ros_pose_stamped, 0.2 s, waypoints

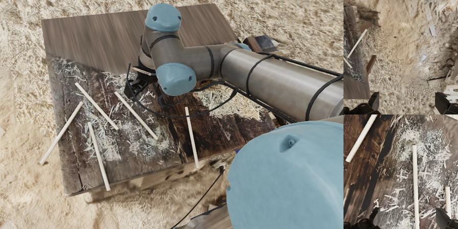R 477 -198 111, 5 4 -100, -31 95 2, 87. L 374 354 440, 49 -2 -87, 0 100 -2, 87. Camera 74 4 763, 40 -34 -85, -37 -91 19
right_pose: {position: {x: 0.4772, y: -0.1979, z: 0.1105}, orientation: {x: -0.157, y: 0.987, z: 0.014, w: 0.026}}
right_gripper: {position: 0.0871}
left_pose: {position: {x: 0.3743, y: 0.3541, z: 0.4400}, orientation: {x: -0.002, y: 0.968, z: -0.010, w: 0.252}}
left_gripper: {position: 0.0871}

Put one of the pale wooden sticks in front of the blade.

right_pose: {position: {x: 0.4634, y: -0.1605, z: 0.0564}, orientation: {x: -0.181, y: 0.983, z: -0.001, w: -0.001}}
